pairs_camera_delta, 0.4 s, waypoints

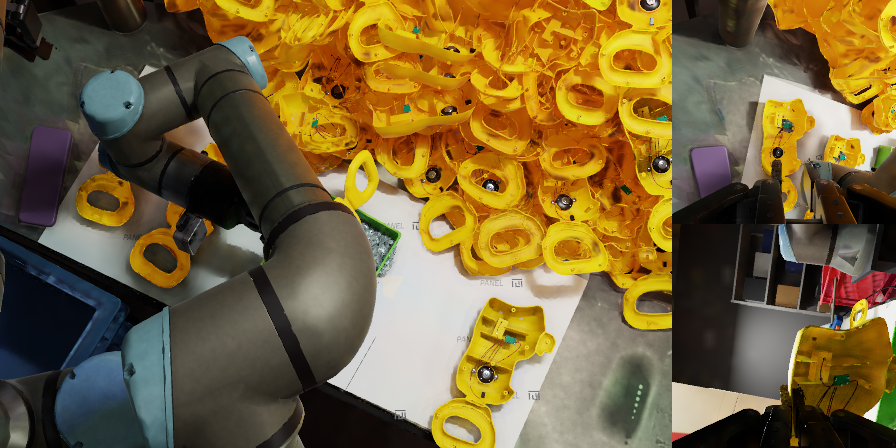R -24 23 890, 87 42 -23, 1 46 89, 4. L -374 -218 871, 36 30 89, 91 8 -40, 21. Camera 998, 0 -32 -95

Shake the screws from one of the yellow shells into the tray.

R: position x=-1 y=+0 z=+1 rotation rx=-0.9 ry=+0.4 rz=-0.3 grip=-4 | L: position x=+0 y=+0 z=+0 rotation rx=+0.0 ry=+0.1 rz=+0.0 grip=-1
